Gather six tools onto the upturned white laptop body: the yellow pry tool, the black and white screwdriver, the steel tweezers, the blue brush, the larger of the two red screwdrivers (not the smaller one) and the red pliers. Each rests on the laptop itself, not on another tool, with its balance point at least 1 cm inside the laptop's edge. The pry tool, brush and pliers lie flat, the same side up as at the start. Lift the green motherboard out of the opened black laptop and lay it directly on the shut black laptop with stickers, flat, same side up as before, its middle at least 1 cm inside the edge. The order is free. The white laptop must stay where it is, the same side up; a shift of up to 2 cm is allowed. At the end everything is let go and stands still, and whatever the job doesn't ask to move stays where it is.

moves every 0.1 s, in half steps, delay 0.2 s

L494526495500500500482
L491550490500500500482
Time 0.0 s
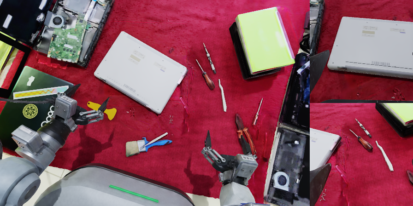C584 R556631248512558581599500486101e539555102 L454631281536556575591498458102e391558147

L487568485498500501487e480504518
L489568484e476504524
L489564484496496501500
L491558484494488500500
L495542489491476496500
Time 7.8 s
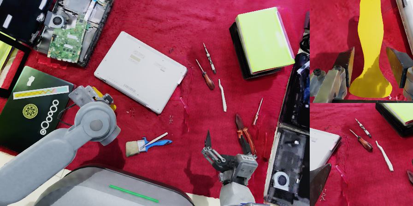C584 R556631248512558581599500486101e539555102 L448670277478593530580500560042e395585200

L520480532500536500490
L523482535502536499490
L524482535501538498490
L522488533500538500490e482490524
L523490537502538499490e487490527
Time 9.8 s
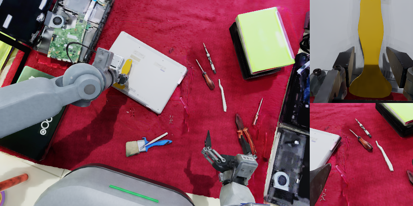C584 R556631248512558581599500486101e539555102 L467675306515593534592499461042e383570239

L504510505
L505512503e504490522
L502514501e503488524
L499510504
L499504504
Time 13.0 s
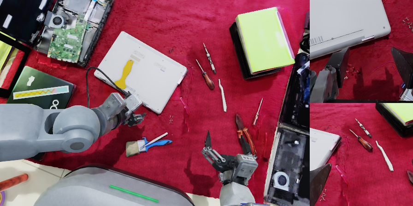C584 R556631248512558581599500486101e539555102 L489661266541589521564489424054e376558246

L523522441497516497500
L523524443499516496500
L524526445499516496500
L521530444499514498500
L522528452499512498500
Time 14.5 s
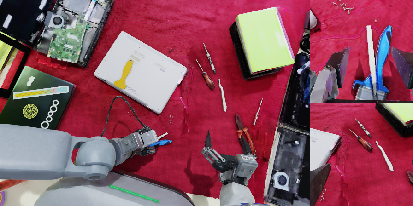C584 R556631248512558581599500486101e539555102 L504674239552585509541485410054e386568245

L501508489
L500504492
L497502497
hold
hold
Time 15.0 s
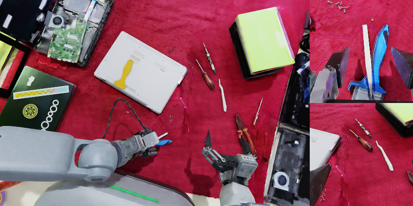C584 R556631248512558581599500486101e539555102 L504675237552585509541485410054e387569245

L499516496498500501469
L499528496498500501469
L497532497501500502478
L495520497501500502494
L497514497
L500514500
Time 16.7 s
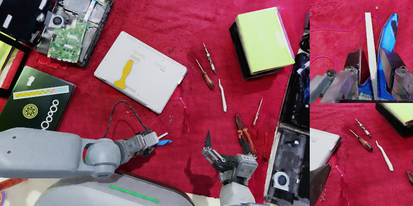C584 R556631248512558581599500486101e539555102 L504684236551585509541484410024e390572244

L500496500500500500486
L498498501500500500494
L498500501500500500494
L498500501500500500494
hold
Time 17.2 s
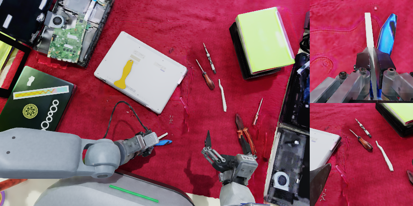C584 R556631248512558581599500486101e539555102 L504684236552585509541484410007e389571244

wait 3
L498470509500498500494
L497440518500494500494
L499424548501486498494
L497420568501480498494
L493438571501482498494
L498454559501484498494
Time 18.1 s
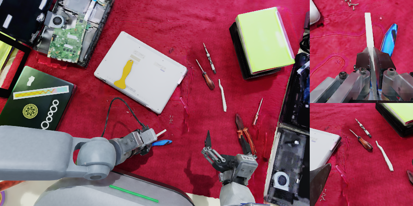C584 R556631248512558581599500486101e539555102 L501672244550586513549485414007e385567244

L492472559500484500494e486492494
L492478559499484498494
L489488562500482500494
L488494560500482500494
L489502563502484499494
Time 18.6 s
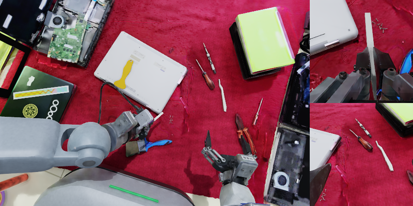C584 R556631248512558581599500486101e539555102 L499665257549585520560484421007e380564244

L486508567502484501494
L486510567500482500494
L488510566500482500494
L487510564500484500494
L490510565502486499494
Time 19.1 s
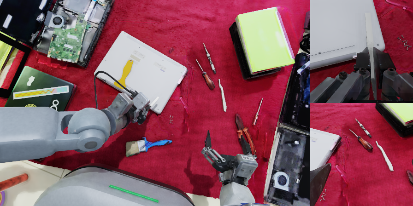C584 R556631248512558581599500486101e539555102 L496666273545585527572484432007e380564245

L490512565502486499494e509512493
L489514563500486500494e510514491
L487520556500488500494
L487522549500490500494
L492518536501494502494
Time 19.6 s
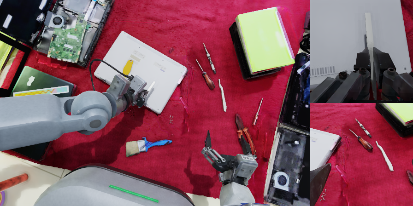C584 R556631248512558581599500486101e539555102 L493669288542585532579484440007e382566245

L497520526
L499524517
L496524516
L497520511
L501516510
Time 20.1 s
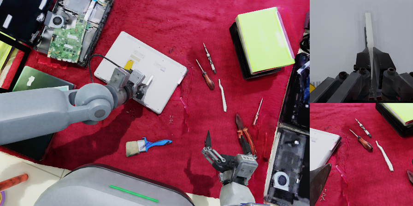C584 R556631248512558581599500486101e539555102 L491675293540585533580485442007e385567245

L500510506
L499510504
L501514504
L501516502
L500512500
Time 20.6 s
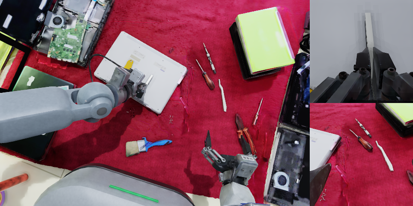C584 R556631248512558581599500486101e539555102 L491678295540585534580485442007e386568245

L500506500
L502504499
hold
hold
hold
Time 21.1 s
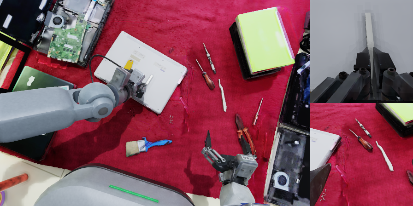C584 R556631248512558581599500486101e539555102 L491679295540585534580485442007e387568245

hold
L500498500499500498533
L500496500500500500533
L495466491501502502526
L498434480500506500508
L503420453501516502500
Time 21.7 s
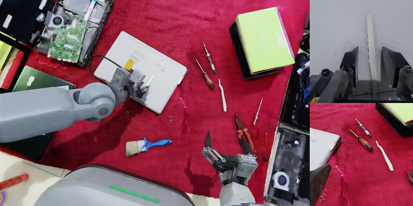C584 R556631248512558581599500486101e539555102 L490677294540586533580486442037e385567245

L504422434501524504500
L506442427501524504500
L505462436501520504500
L502480435501520504500
L498490436502520506500
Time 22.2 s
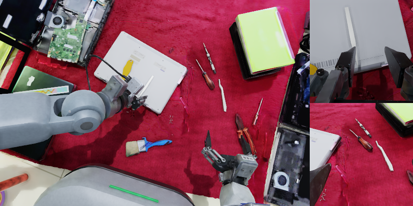C584 R556631248512558581599500486101e539555102 L490663279541587527570489429038e378561245

L496500435500520506500
L498506434500520506500
L494514435500522506500
L495518433500522506500e504494513
L494520435500520506500e509494516
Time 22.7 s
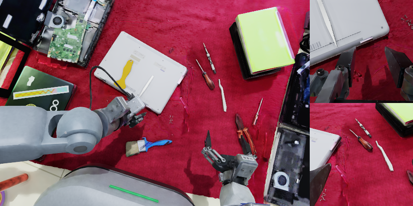C584 R556631248512558581599500486101e539555102 L489663264541589521556494417038e377560245

L499518440501520504500
L499520440501520504500
L497522438500520506500
L496526437500518506500
L495528439500518506500e521508515
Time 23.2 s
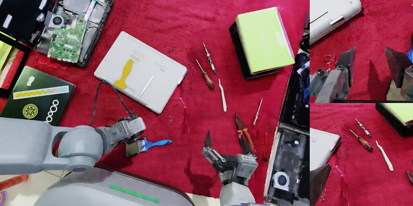C584 R556631248512558581599500486101e539555102 L488668250539591515542497409038e378560247

L492528444499516504500e522506519
L497522459501512504500
L495520468501508504500
L499510482
L496510485e513498517
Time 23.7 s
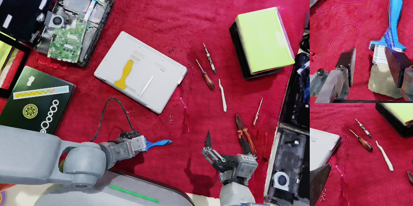C584 R556631248512558581599500486101e539555102 L488674236537592511529499404038e383562249

L499510484500502500500e516498520
L498510484
L497510490
L499508490
L498508486501502502500
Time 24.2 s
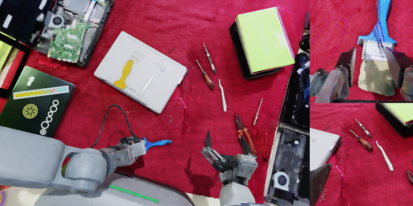C584 R556631248512558581599500486101e539555102 L487677232537592510527499404038e386563251

L498508486e515500515
L499506490e516498518
hold
hold
hold
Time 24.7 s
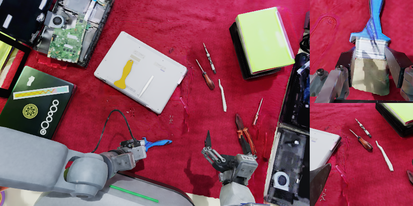C584 R556631248512558581599500486101e539555102 L487679229536593510526500403038e388564252

hold
L501500502500500500540
L500500500500500500540
L500500500498500501532
L499500498498500501513
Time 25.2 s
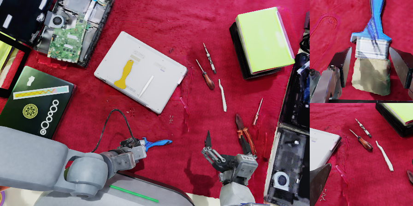C584 R556631248512558581599500486101e539555102 L487679229536593510526500404069e388564253

hold
hold
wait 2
L502514499
L504526499
L501528498
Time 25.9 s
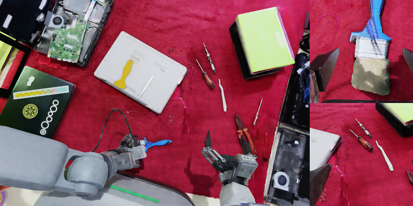C584 R556631248512558581599500486101e539555102 L487679229536593509526499404081e388564253

L497518497
L497514497
L501516496
L501516496e513502509
L499516496e513502509
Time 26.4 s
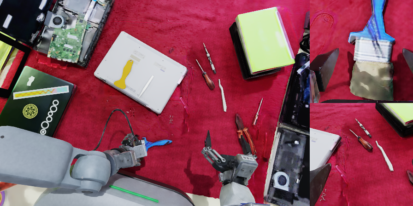C584 R556631248512558581599500486101e539555102 L488684229536593509526499404081e390566252

L499516502
L498516501
L498508499
L497504497
hold
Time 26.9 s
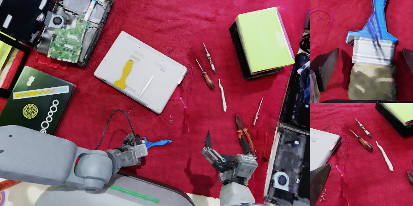C584 R556631248512558581599500486101e539555102 L488687229536593509526499404081e392567253

hold
hold
hold
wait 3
L500500500500500500460
L500500500500500500460
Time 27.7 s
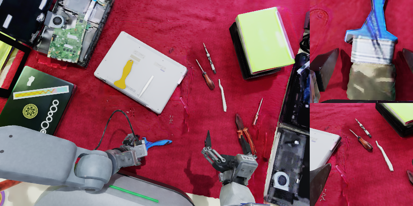C584 R556631248512558581599500486101e539555102 L487688229536593509526499404081e392567253

L500500500500500500460
L500500500500500500460
L500500500500500500460
L500500500500500500460
hold
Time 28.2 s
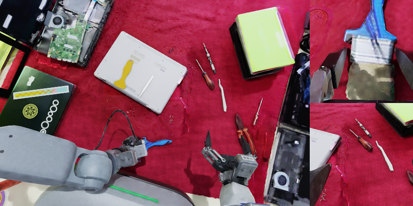C584 R556631248512558581599500486101e539555102 L487688229536593509526499404062e391566253

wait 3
L496468509500498500490
L493436521500496500490
L492418550501488498490
L487414570501482496490
L482430574501482498490
L486442568501482498490
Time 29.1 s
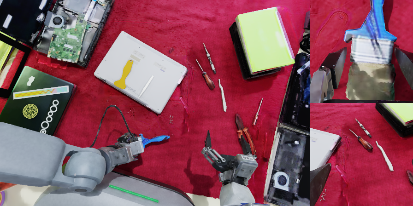C584 R556631248512558581599500486101e539555102 L483675237535593512534499406062e385559254

L487456562501484498490
L485466563502486499490
L484476561500486500490
L485480563501484498490
L481488566502484499490
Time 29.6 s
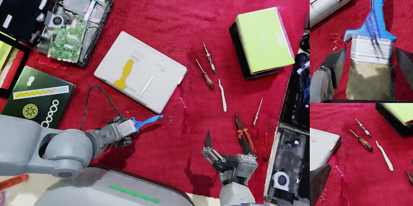C584 R556631248512558581599500486101e539555102 L478665252533593516547499412062e377550255

L479494564500484500490
L480500568502484499490
L478504569502484499490
L478504567502484499490
L476502569502482501490
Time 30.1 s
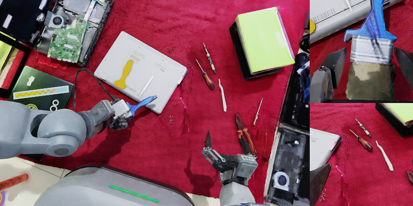C584 R556631248512558581599500486101e539555102 L472665267531593521559498419062e373546255

L478504567500482500490
L479502571502484499490
L475504572502484501490
L478504567502484499490
L478502569502484499490
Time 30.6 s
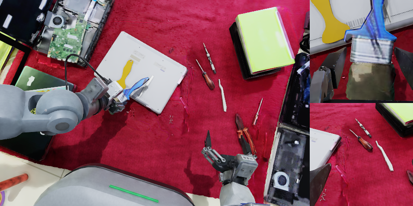C584 R556631248512558581599500486101e539555102 L466666282527593525570499429062e373544255

L476502569502484499490
L476502569502484499490
L476504567502486499490
L478502569502486499490
L480502568500486500490
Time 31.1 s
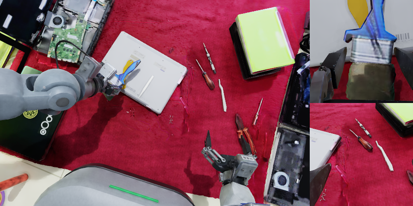C584 R556631248512558581599500486101e539555102 L460668298524593529579499439062e373544256

L482502568500488500490
L480504568502488501490
L479510564502490501490
L482514555502492499490
L487510541500494500490
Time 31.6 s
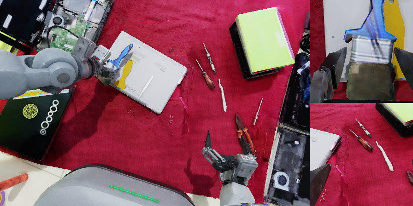C584 R556631248512558581599500486101e539555102 L455670312521593531585499447062e375544258

L493514527
L498518521
L496520516
L495518512
L498516507
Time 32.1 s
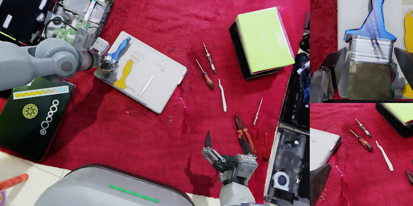C584 R556631248512558581599500486101e539555102 L452675320520593532586499449062e378546260

L498510507
L501510502
L502512501
L502514499
L500510500
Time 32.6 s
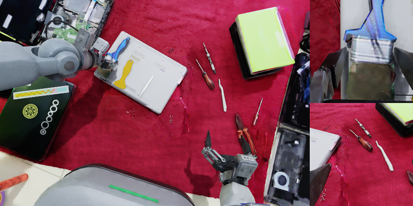C584 R556631248512558581599500486101e539555102 L452678321520593532586499449062e380548260

L501504502
hold
hold
hold
hold
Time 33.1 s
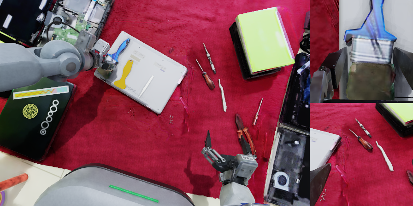C584 R556631248512558581599500486101e539555102 L452679321519593532586499449062e381549260

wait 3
L502498499502500499515
L500496500502500499515
L499484498500500500512
L498474499
L487450512500494500500
L476434524499490498500
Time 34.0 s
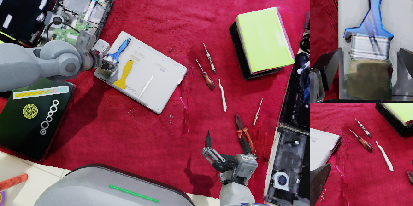C584 R556631248512558581599500486101e539555102 L452677320519593532586500449074e379547260

L458432541502482499500
L449438546502476499500
L450454542502478499500
L451466541502480499500
L452482537500480500500
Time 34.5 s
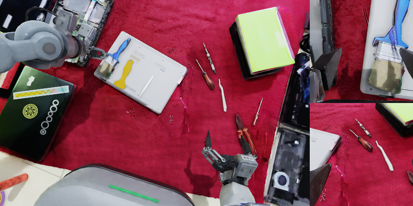C584 R556631248512558581599500486101e539555102 L441663329514593535593499464074e373540258

L446488543500478500500
L444496543500478500500
L442500544501478502500
L442506544501476502500
L446508545502476499500
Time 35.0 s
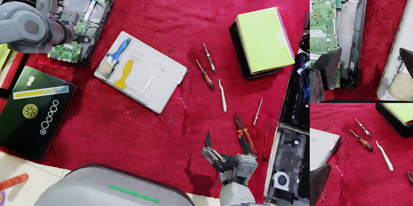C584 R556631248512558581599500486101e539555102 L428661338508593536598499482074e372539258

L446512543502478501500
L445516539501478502500
L446518538500478500500
L443518539500478500500
L444520537501478502500
